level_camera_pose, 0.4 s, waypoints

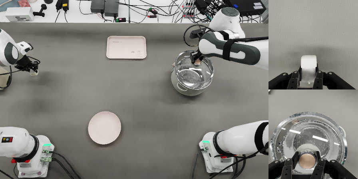R 396 801 545, 0 100 0, 95 0 30, 48. L -652 952 543, 0 100 -3, 99 1 15, 32. Camera 1032, 2 92 40, 100 -3 0
R599700386500600500595500530048 L337738386500600497599501515032

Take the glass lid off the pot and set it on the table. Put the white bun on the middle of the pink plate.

R583701427500600500579500562008 L377734370500600500599500514032
